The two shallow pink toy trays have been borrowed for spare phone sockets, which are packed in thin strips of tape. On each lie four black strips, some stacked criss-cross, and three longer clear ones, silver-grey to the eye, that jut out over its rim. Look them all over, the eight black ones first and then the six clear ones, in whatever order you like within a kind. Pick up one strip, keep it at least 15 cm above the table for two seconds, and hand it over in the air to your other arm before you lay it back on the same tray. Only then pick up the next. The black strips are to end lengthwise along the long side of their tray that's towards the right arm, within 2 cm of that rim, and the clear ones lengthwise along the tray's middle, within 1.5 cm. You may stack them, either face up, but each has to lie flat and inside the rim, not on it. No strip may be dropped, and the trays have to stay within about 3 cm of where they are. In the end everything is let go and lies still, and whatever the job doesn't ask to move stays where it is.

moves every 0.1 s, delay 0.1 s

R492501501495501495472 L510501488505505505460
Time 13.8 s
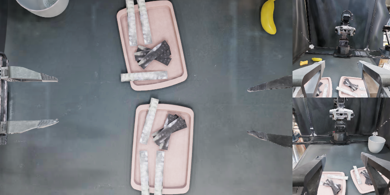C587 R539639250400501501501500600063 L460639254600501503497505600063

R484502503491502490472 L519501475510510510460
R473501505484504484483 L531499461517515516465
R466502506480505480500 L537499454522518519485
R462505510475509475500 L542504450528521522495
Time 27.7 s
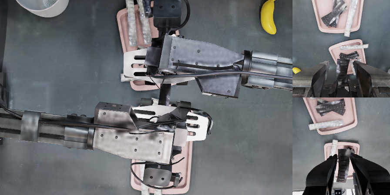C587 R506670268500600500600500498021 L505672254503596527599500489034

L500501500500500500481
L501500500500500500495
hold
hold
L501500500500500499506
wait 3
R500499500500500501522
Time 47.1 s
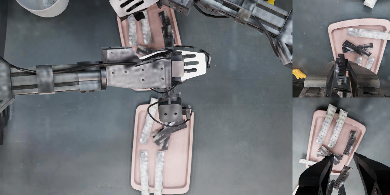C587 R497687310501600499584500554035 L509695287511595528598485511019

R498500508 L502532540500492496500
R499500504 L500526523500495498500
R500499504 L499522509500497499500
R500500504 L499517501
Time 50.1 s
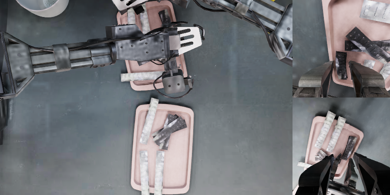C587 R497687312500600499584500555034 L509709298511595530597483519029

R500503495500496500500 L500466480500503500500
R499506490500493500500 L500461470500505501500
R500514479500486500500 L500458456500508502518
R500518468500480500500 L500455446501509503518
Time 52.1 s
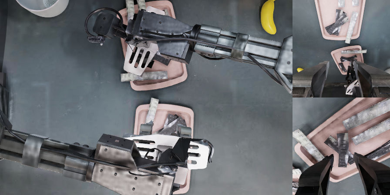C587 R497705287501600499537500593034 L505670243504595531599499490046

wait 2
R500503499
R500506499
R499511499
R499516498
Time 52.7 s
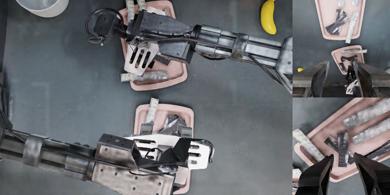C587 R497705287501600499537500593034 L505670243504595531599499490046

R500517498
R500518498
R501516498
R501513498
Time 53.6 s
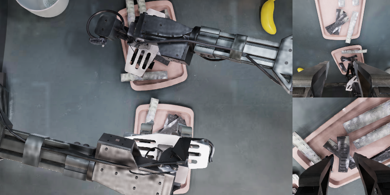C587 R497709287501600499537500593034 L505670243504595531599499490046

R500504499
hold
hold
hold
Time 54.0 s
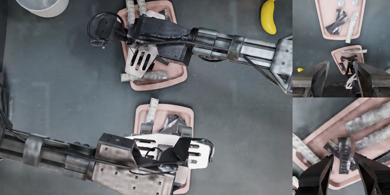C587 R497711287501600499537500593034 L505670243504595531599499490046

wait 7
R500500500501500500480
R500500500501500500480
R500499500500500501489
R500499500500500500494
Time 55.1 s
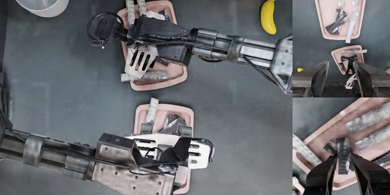C587 R496711287501600500537500593021 L505670243504595531599499490046

R501500500500500500494
R501499500500500500494
R501495500500500500504
R501489500
R502476498500505500500
R501462496500509501500
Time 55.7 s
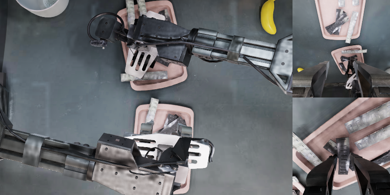C587 R498710286503600499539500592021 L505670243504595531599499490046

R503449488501523502500
R504441481501535503500 L500501500
R508438473501545503500 L500502500
R513441470501551502500 L500504502
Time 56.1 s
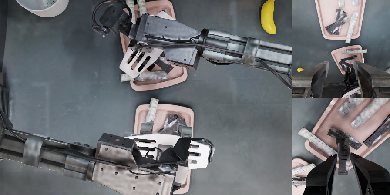C587 R500693281502600499573499569021 L505670243504595531599499490046

R515444470501551501500 L500506502
R515446470501549501500 L499507503
R513456476500540500500 L498506505
R511465482500532500500 L498504507
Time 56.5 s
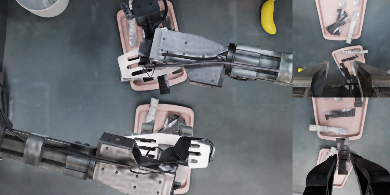C587 R504676270501600499599499513021 L506671243504595531599499490046

R506479491500517500500 L498503512
R502486497501506501500 L499501515
R499492500 L499499518
R499493501 L499497520
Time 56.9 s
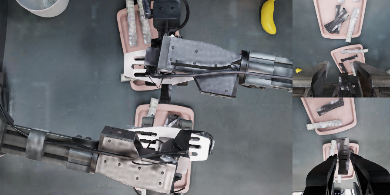C587 R506672267502600499600498498021 L506673248503595531599500490046

R499493501 L498496519
R499494501 L498496519
R498494501 L498497514
R499497501 L498497510
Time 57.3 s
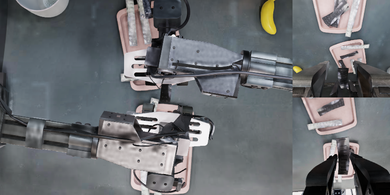C587 R506671268501600500600499498021 L506673254503595531600500490046

L498496506
L498496503
L498496502
L498496501
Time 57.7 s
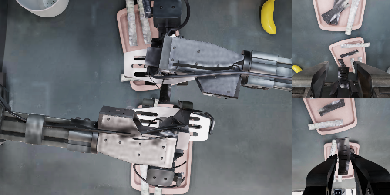C587 R506670268501600500600499498021 L506673255503595531599500490046

L499497501
hold
hold
hold
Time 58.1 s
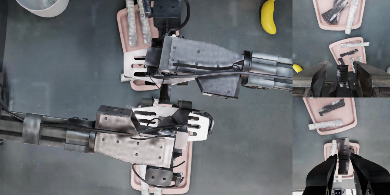C587 R506670268501600500600499498021 L505672255504595531599500490046

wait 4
L500500500500500501468
L500500500500500500468
L500500500500500500481
hold
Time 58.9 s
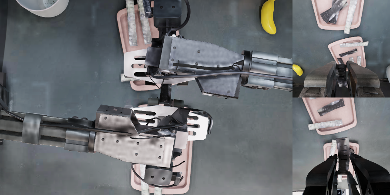C587 R506670268501600500600499498021 L505672255503595531599500490019

hold
hold
L501500500500500499506
hold
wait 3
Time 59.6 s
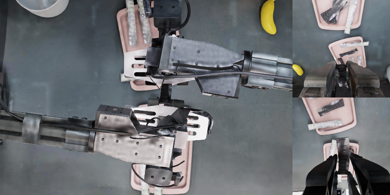C587 R506670268501600500600499498021 L505672255503595531599500490019

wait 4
R499499500500500501522
R499499500500500501522
R501500500500500500514
R502500499 L498500499
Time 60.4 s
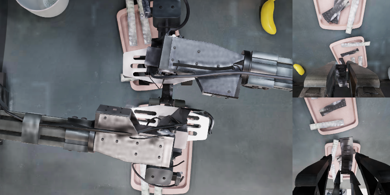C587 R505670268500600500600500498042 L506672255505595531599499489019

R503500500 L498500499
R502501500
hold
R502500500 L500500499
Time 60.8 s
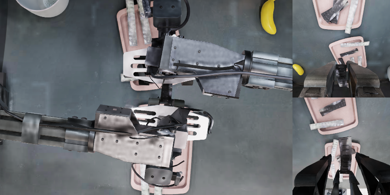C587 R505670268500600500600500498042 L505672255504595531599500489019

R501499500
R501497512 L501505499
R500493523 L501510499
R498496546500496500500 L501520510500498500500
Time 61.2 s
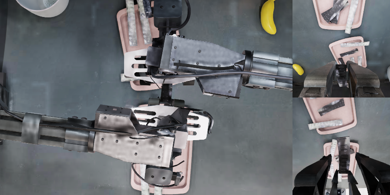C587 R506669269500600500600500499042 L506673255504595531599499490019

R497503565500493500500 L502530521499496499500
R494516577500483500500 L504537540498493498500
R492523580500474500500 L505542555498491498500
R489530568500466499492 L506546563498490497500
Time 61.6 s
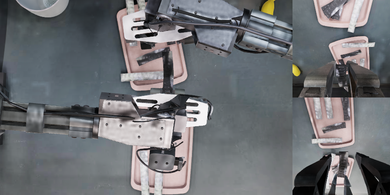C587 R505671293500600500598500521042 L507682266506595530600495496019

R487532556500462500492 L506551565498490497500
R487533534500460500495 L505548559498491497500
R487533518500460500500 L504545554498492498500
R488528507500467500500 L503538537498494499500
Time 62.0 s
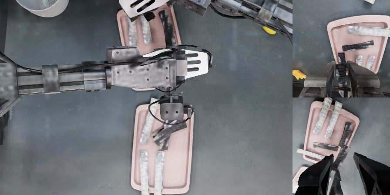C587 R502682307501600499576500566035 L510696288508595529599489509019

R488523503500472501500 L501534524498496500500
R491515501500483501500 L502526509
R493509501500491501500 L501522502
R495505500500497501500 L500519499
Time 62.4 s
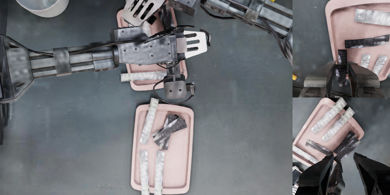C587 R500687307501600499558500582035 L510703294508596528599488512019

R495504501 L498519499
R496504501 L497516499
R496504500 L497513499
R497501501 L497510499
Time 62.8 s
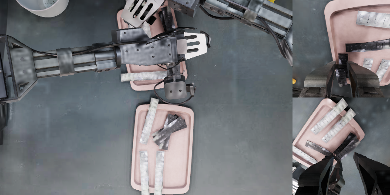C587 R500688308501600499557500582035 L511706294508596528599488512019

R498501500 L497510499
L497510499
L497510499
L498507499
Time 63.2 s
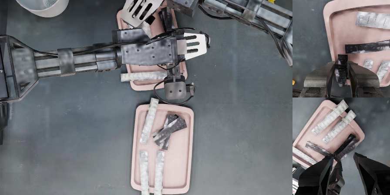C587 R499688308501600500557500582035 L510707294508596528599489512019

L498504500
L499502500
hold
hold
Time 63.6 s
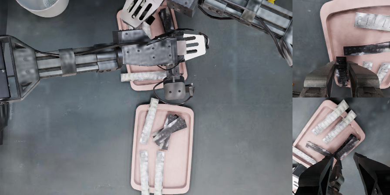C587 R499688308501600499557500582035 L510708294507596527599489512019

hold
L500500500500500500514
L500500500500500500509
hold
hold
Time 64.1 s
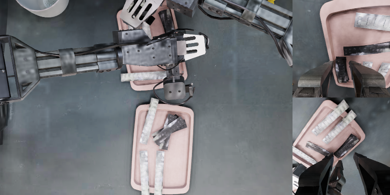C587 R499688308501600499557500582035 L510708294507596527599489512029

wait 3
L500496500
L500492498
L499483495
L500475492501501500500
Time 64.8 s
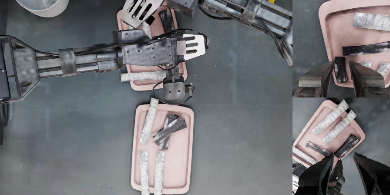C587 R499688308501600499557500582035 L509708294505596527599491512029

R499504495500494500500 L501465479500503499500
R497507490500488500500 L503457467500505499500
R494516478500476499500 L502453452500508499518
R491522468500466499500 L501452441500509500518
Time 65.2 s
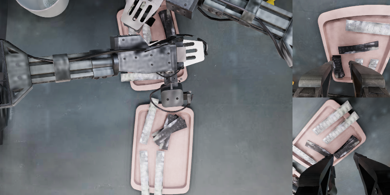C587 R498690306500600500544500590035 L507700286503596527599495509036

R489527460500459499500 L500450434500509500511
R489531457500456499500 L499448431500509500500
R490532458500457499500 L498447431500510500500
R492531462500460499500 L497448432500510501500
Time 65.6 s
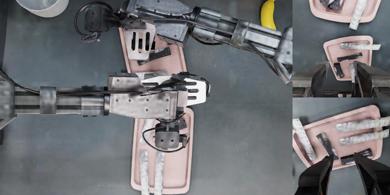C587 R493699292500600500492500600035 L506686263502596527600498498046

R494524471499470499500 L497452440500508500500
R497518479499478499500 L498457446500507500500
R500512488499489499500 L499467461500505499500
R502507495500496499500 L499476473500503499500
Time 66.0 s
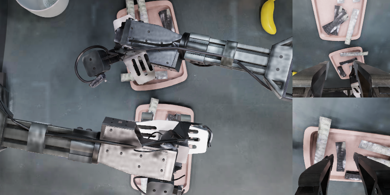C587 R490704284500600500461500592035 L505674244502596527599501490046

R503505497 L501486486
R503505499 L501492493
R504505498 L502496497
R503504498 L502496497
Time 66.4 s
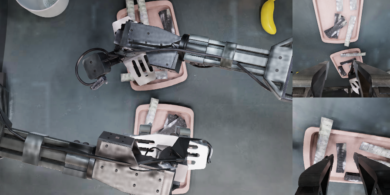C587 R490705284500600500461500592035 L504671242502596527599501489046

R502503498 L502496497
R501502499 L502496497
R501501499 L501497497
L501498497
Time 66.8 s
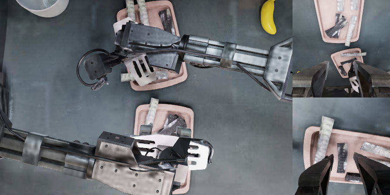C587 R491706284501600500461500592035 L505670241503596527599500489046

L500499498
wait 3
R500502500
R500506500
R500511500
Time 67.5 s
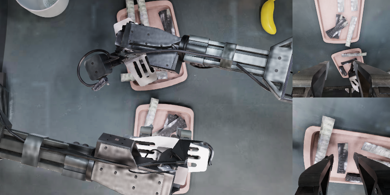C587 R491706283501600500461500592035 L505670241504596527599499489046

R499515500
R500515500
R500513500
R501508500
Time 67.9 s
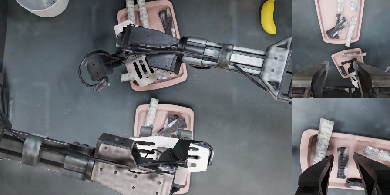C587 R491710284501600500461500592035 L505670241504596527599499489046

R501505500
R500502500
hold
hold
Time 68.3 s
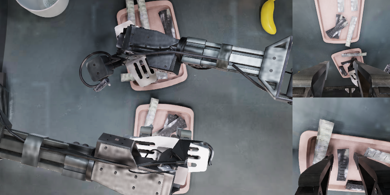C587 R491712283501600500461500592035 L505670241504596527599499489046

hold
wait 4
R500499500499501500480
R500500500499501500480
R499500501500500500488
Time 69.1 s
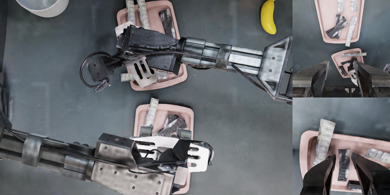C587 R491712283502600499461501592021 L505670241504596527599499489046

R499500501500500500494
R499500501500500500494
R499500501500500500494
R500495500500500500504
